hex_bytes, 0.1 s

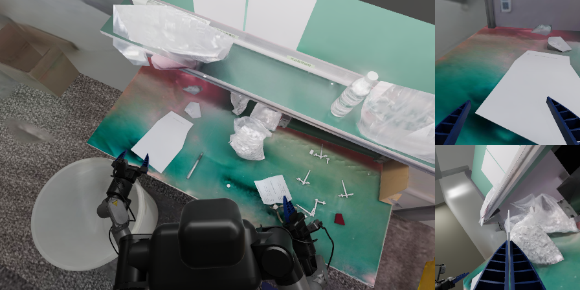R 276 996 128, -32 -32 89, 67 58 46, 2. L -390 1097 351, 19 28 94, 98 -3 -19, 102. Camera 1172, 0 94 34, 100 0 0

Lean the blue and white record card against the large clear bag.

7E57FA8398297D77E8FFF800800800800800800000
